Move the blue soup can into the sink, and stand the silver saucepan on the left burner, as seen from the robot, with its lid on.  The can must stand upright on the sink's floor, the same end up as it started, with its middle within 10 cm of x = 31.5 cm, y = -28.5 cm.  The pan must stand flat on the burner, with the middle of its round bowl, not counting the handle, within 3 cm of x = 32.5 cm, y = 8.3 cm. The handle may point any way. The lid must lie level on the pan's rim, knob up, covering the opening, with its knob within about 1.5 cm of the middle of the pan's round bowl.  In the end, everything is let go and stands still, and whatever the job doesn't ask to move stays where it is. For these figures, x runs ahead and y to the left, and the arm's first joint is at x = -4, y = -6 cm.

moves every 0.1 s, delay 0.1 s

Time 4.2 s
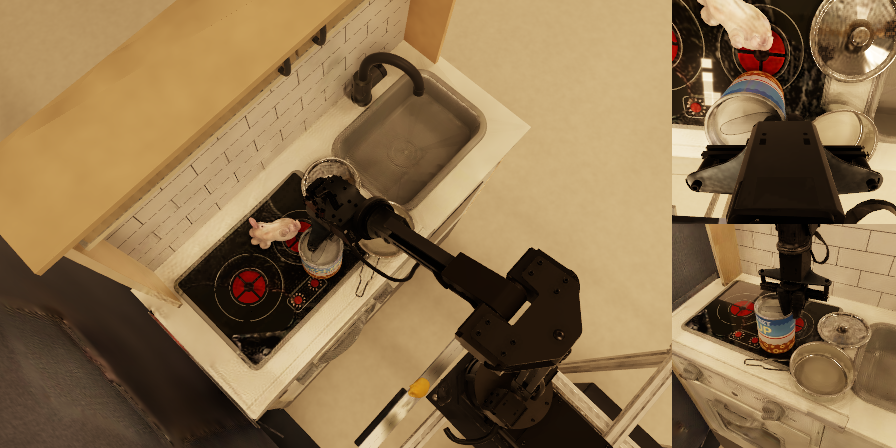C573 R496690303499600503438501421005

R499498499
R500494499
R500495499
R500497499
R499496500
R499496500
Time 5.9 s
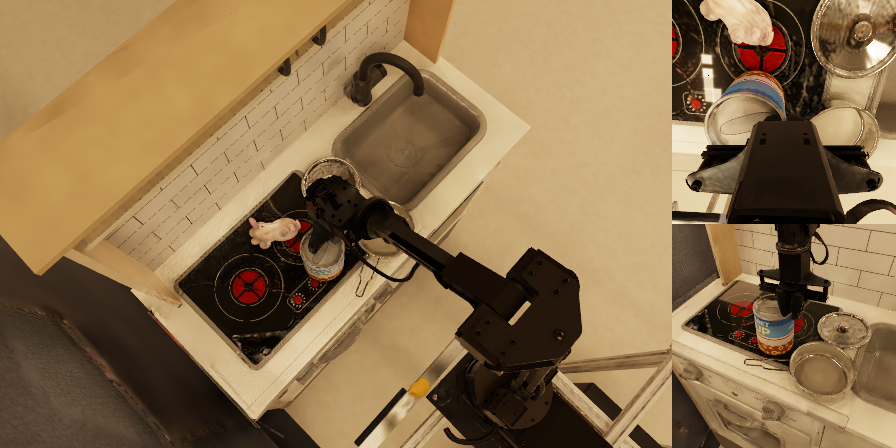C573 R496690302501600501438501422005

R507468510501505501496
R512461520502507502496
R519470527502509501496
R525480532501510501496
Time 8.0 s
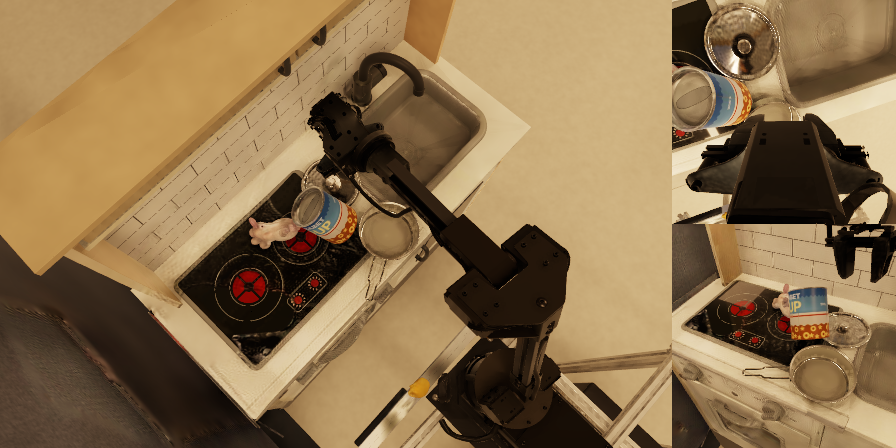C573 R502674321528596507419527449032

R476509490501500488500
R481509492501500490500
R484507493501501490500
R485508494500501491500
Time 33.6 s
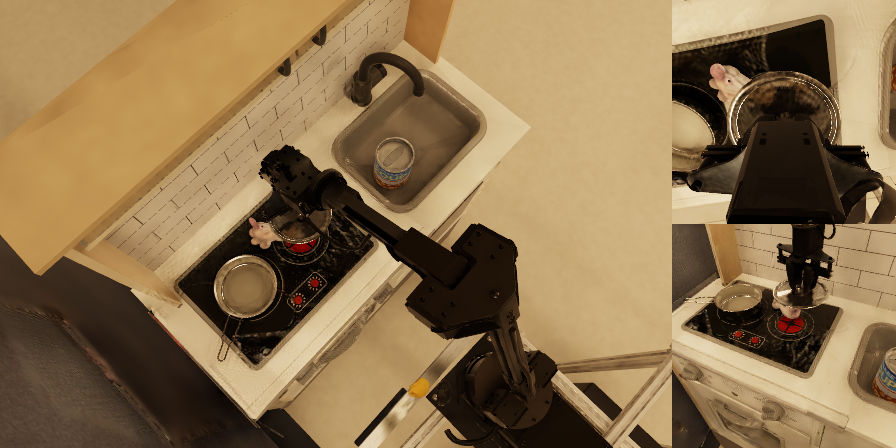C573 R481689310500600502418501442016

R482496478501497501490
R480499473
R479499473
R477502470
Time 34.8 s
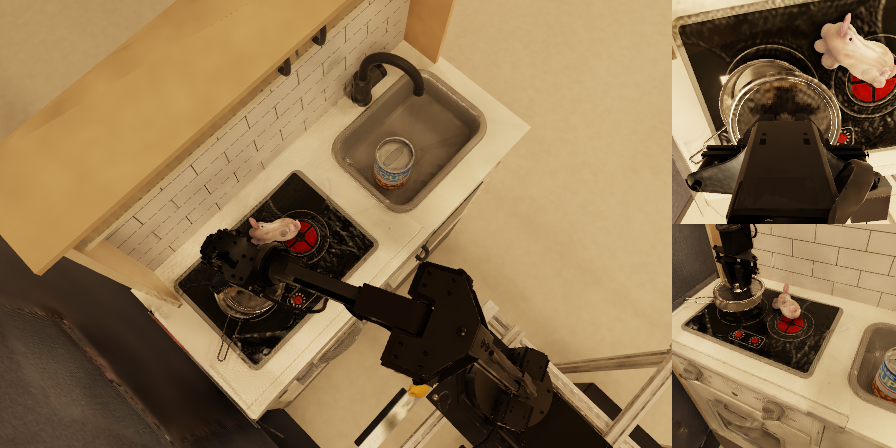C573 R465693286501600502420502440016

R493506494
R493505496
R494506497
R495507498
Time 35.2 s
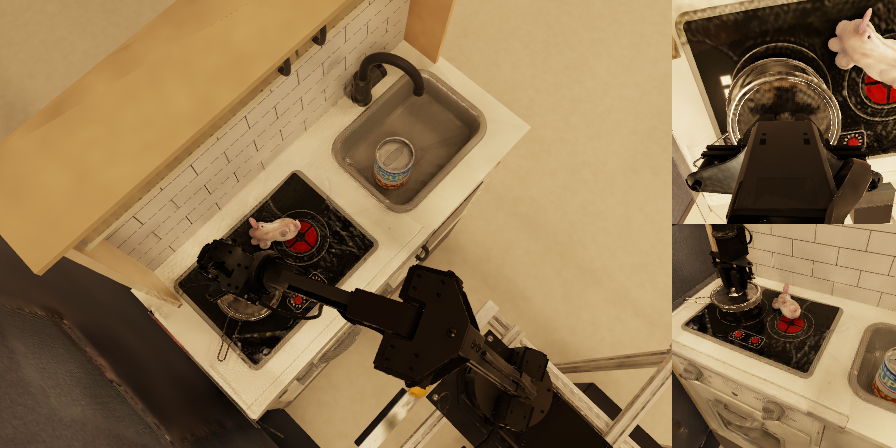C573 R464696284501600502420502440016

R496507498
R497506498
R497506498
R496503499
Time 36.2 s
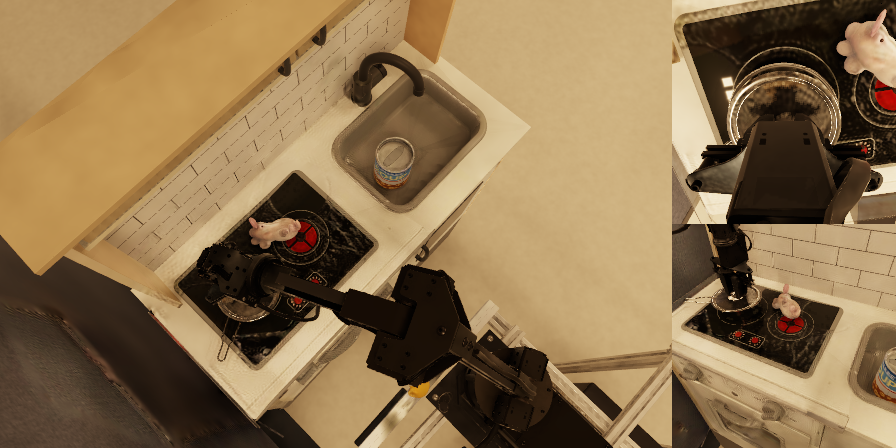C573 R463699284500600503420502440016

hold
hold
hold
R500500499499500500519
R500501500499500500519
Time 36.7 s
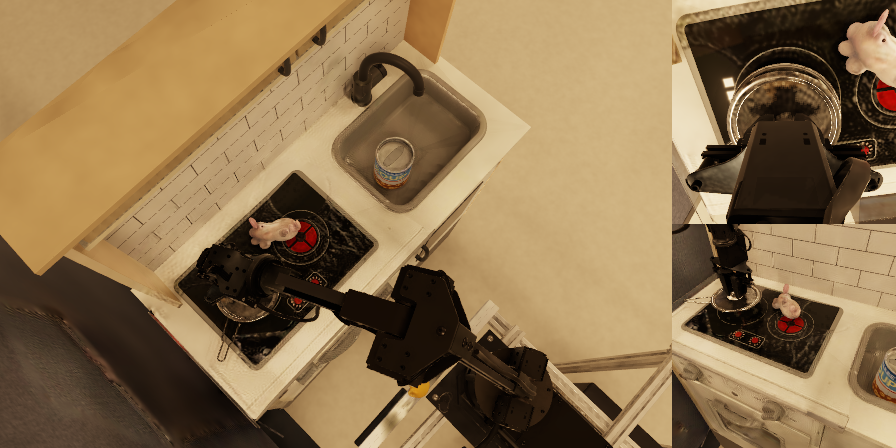C573 R462699284500600502420501440019

R500500500500500500514
hold
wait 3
R500488500
R501477501
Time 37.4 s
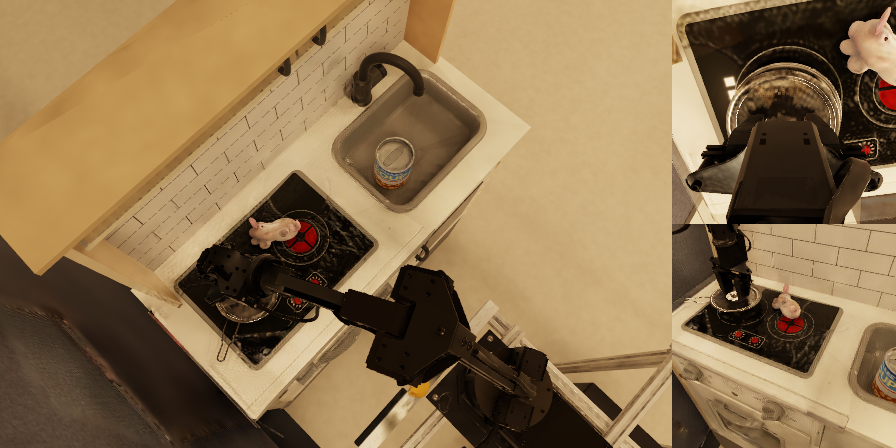C573 R462699284500600502420501440034

R506468506
R511462510
R517463515
R523467522
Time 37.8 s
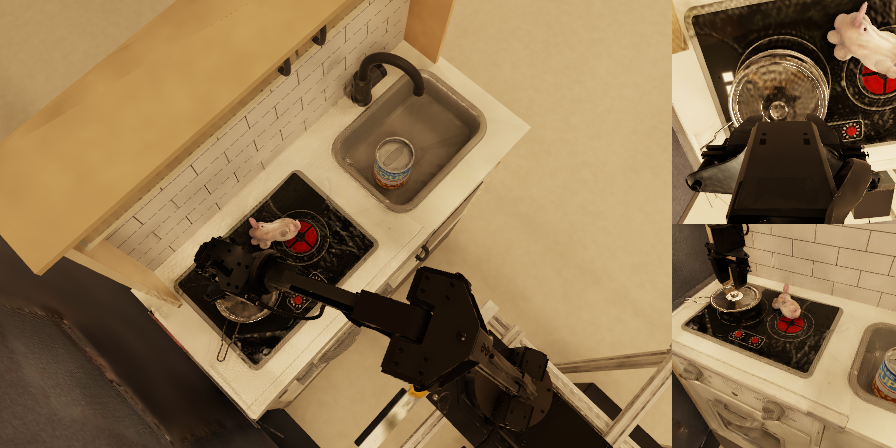C573 R465689284501600501420501440034

R525470521
R523472519
R514482513
R507492507
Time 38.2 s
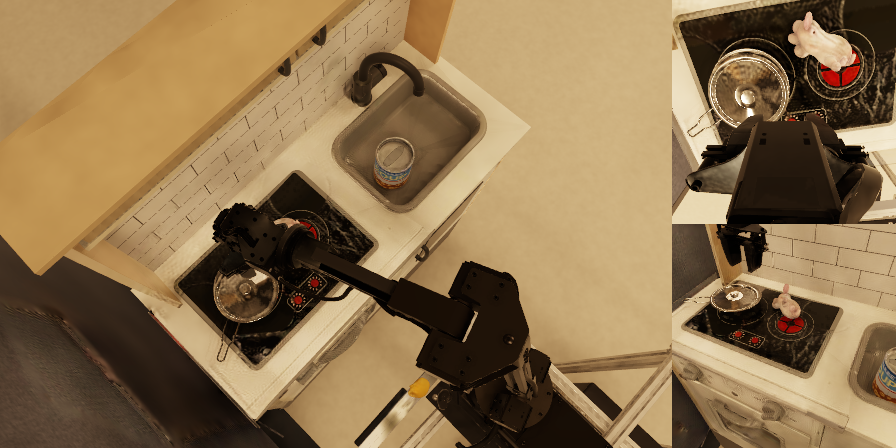C573 R472679290499600501420500440034

R504497504
R504498502
R504499502
R504498502
R503498502
R502499501
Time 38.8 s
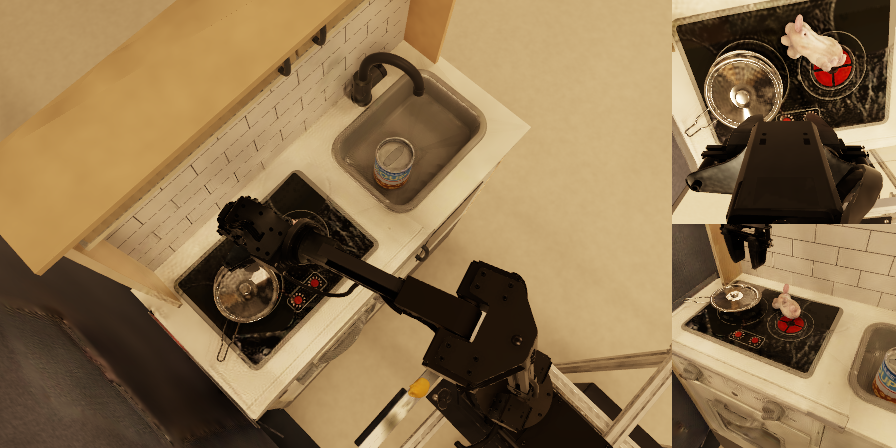C573 R473678291499600501419500441034

hold
hold
hold
hold
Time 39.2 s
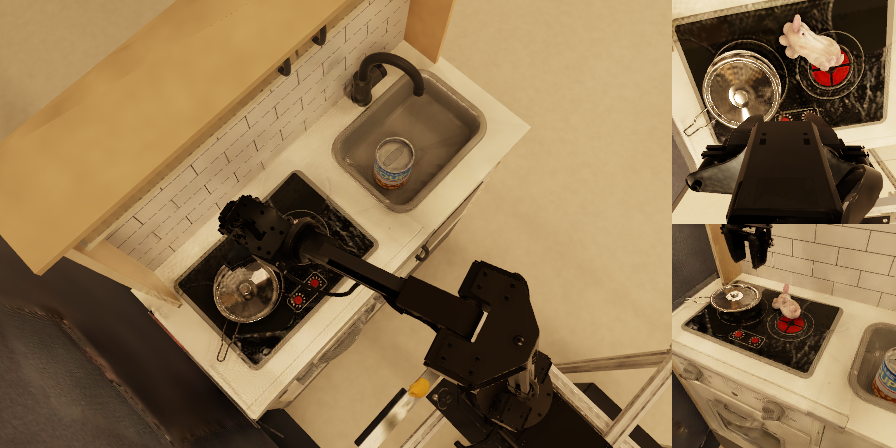C573 R473678291499600502419500441034

hold
hold
hold
hold
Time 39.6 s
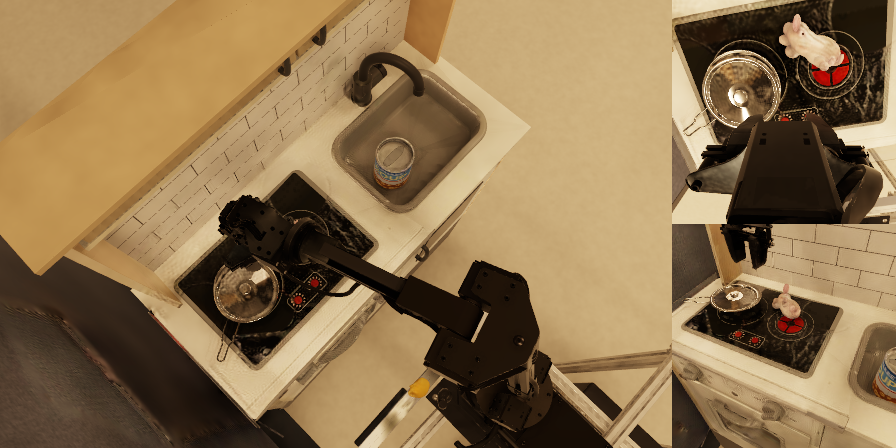C573 R473678291499600502419501441034

hold
hold
hold
hold
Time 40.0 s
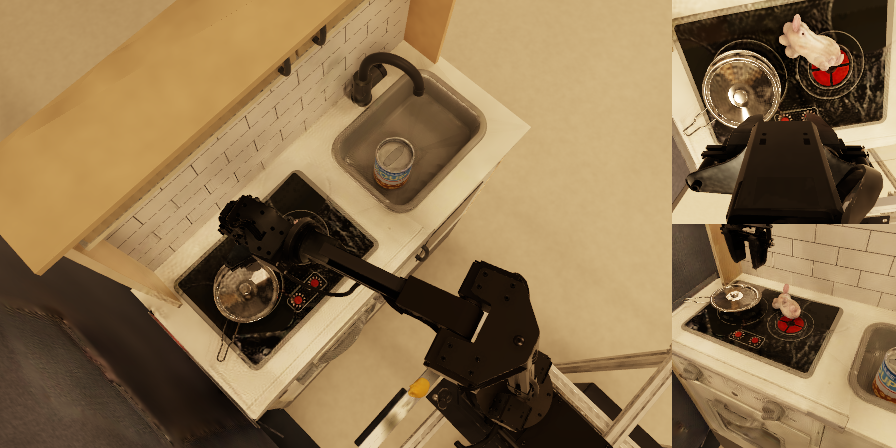C573 R473678291499600502419501441034

done
